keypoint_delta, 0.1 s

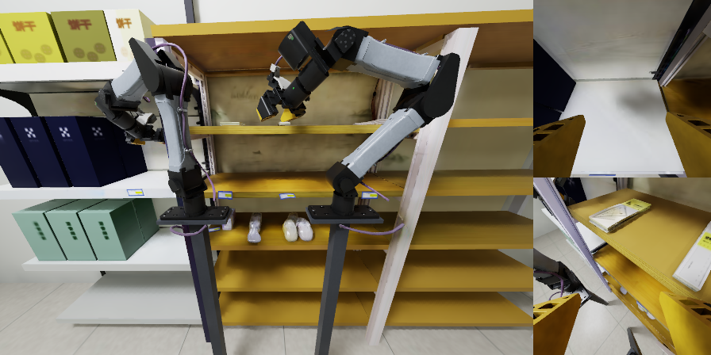R 22 -28 546, -57 56 60, 72 0 69, 92. L -505 55 724, 1 56 83, 100 -1 0, 93. Camera 264, -1 31 95, 100 2 0

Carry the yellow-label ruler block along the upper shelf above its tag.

R500497500497501497503501503 L500500500504500500495500500
